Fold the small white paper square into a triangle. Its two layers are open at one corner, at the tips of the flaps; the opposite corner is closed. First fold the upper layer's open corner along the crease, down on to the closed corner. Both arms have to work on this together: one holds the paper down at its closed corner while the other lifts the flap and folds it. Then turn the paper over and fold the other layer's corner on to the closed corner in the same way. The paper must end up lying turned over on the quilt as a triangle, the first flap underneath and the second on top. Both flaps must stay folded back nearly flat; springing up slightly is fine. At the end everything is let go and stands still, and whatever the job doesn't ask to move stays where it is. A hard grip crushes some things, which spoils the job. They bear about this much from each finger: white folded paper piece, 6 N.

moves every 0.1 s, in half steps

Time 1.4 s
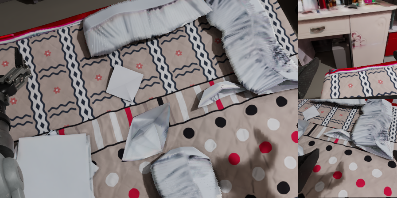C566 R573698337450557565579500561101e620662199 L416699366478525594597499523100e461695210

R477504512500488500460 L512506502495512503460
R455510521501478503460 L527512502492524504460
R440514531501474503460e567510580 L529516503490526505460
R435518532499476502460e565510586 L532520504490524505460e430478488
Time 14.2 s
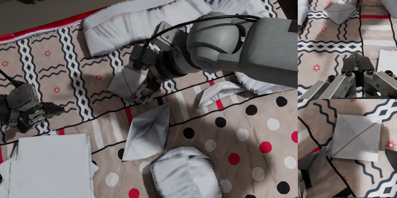C566 R486742369453587514529500596084e603647327 L449733347566569530543499410000e411658237

R502506494e493470517 L487498496
R501504492e493470517 L490498497
R504500501 L494498498
R503502499 L496498499
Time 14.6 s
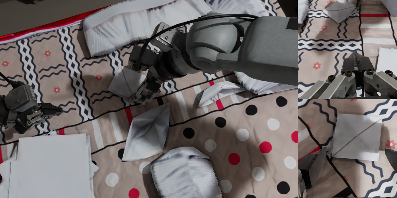C566 R486742369454588514529500596084e602644329 L447733346566569530543499410000e411657237

R501504496 L496498499
hold
hold
hold
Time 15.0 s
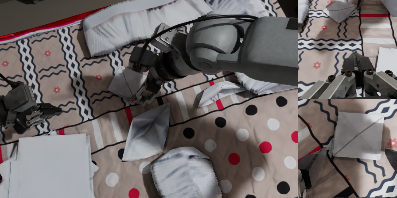C566 R486743368454588514530500596084e602644329 L447733346566569531543499410000e410657237

hold
hold
hold
R502502501500506500500
R504506499500510500500
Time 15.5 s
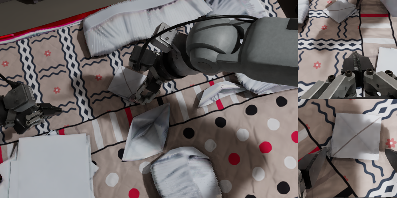C566 R486743369455588516532500595084e602644329 L447733346566569531543499410000e410657237

R504510495500510500500
R504512495498510499500e494482511
R501510496498510499500e491474516
R503508503503508499500
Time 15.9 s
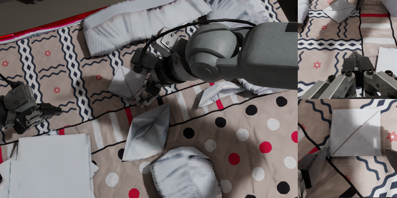C566 R487744369456588519540500592084e602642330 L447733346566569531543499410000e410657237

R499506497
R500508494e490482512
R499504497e487472515
R502504501
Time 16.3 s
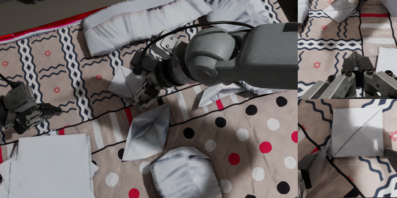C566 R487745368456588519541501591084e601639331 L447733346566569531543499410000e410657237

R502506501
R502506501
R500500500
hold
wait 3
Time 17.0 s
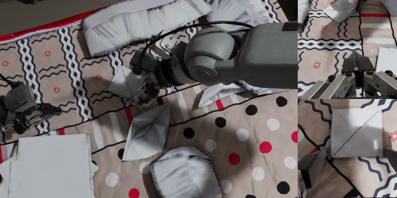C566 R487745368456588519541500591084e600639332 L447733346566569531543499410000e410657237

R500500500500500500488
R500500500500500500488
R500502500500500500491
hold
